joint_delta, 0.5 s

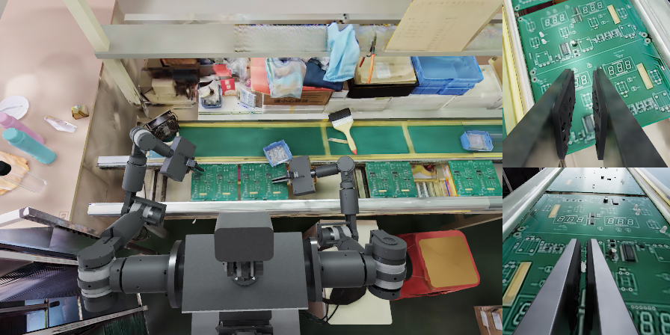R joints 126 -96 91 69 61 -98 102, 377 -138 124, -5 91 -41, 100 6 1, 3. L joints -124 -94 107 -90 -49 114 69, 406 181 176, -16 -59 -79, -94 33 -5, 11. Camera -28 -3 1302, 37 -3 -93, -2 -100 2

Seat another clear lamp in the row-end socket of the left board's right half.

R513529417587487500222497 L500500500500500500500499
